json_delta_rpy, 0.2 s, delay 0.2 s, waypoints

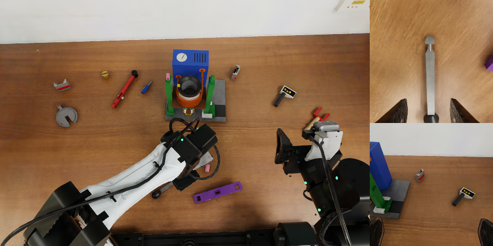R 247 -241 264, 93 2 -36, 2 -100 0, 79. L 191 40 71, -2 4 -100, -84 -55 0, 41. Camera 70 30 787, 37 -2 -93, -3 -100 1

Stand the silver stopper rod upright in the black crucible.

{"right": {"position": {"x": 0.0, "y": -0.1, "z": 0.5}, "rotation": {"roll": 0.1, "pitch": -0.3, "yaw": -0.1}, "grip": 0.78}, "left": {"position": {"x": -2.1, "y": 5.0, "z": -18.5}, "rotation": {"roll": 1.1, "pitch": 1.5, "yaw": 0.0}}}
